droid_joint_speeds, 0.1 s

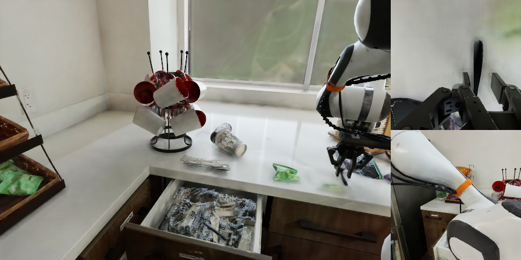R joints -34 22 -27 -117 15 136 -11, 294 -511 20, 0 2 -100, 86 52 0, 33. Camera 83 363 467, 70 -61 -37, -65 -76 1

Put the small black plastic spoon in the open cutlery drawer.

[0.00, 0.00, 0.00, 0.00, 0.00, -0.01, 0.00, 0.63]
